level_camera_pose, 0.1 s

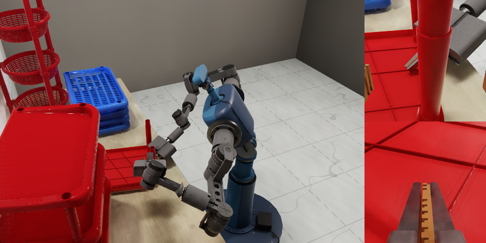R -182 1188 1359, -69 37 -63, -68 -1 74, 0. L -144 1046 1213, -4 38 93, 100 1 4, 64. Base. Camera 1232, 0 56 83, 100 0 0
R455797590431537437432499574000 L464761553496538593600501504064 B500500500

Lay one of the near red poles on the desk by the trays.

L464762554495537593600501505064
